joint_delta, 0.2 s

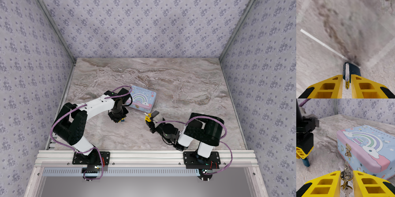R joints 65 100 12 80 23 3, 211 -10 96, 74 66 -14, 67 -75 1, 14. L joints -33 92 55 -52 1 -70, 222 160 37, 0 -1 -100, 61 -80 0, 10. Camera -164 -8 945, 50 0 -86, 0 -100 0

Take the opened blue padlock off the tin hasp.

R500500500500500500494 L498506502498499498520
